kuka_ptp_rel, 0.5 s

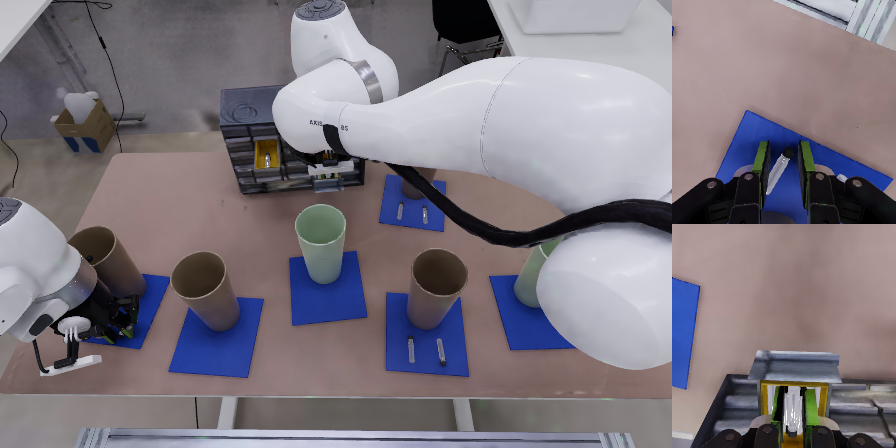R joints 46 31 -9 -80 2 117 -147, 581 35 123, 10 1 -99, -10 99 0, 17. L joints -33 -47 47 -173 40 126 137, 275 419 17, -3 -1 -100, -33 94 0, 23. Camera -2 1 717, 60 2 -80, 0 -100 -2

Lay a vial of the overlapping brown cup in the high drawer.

R: PTP_REL {A1 -0.16, A2 -0.61, A3 -0.05, A4 2.67, A5 0.14, A6 -3.54, A7 -0.17}
R: GRIP(12.6)
L: PTP_REL {A1 -1.36, A2 -5.06, A3 -4.21, A4 2.10, A5 -3.94, A6 -6.98, A7 -0.99}
L: GRIP(0.0)
